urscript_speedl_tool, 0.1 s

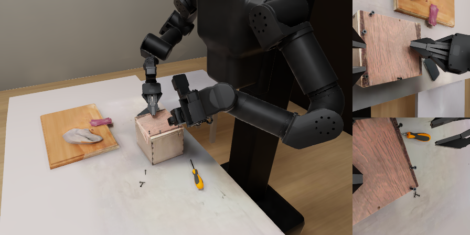R -97 575 963, 8 77 -64, -99 1 -12, 0. L -4 538 836, -32 68 66, 90 0 44, 25. Camera 749, 0 53 85, 100 0 0

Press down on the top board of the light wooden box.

speedl(in_tool([-0.004, -0.002, 0.009, 0.00, 0.00, 0.00]), a=5) # right
rq_move(255) # right
speedl(in_tool([0.060, 0.071, 0.089, 0.02, -0.03, -0.01]), a=5) # left
rq_move(198) # left
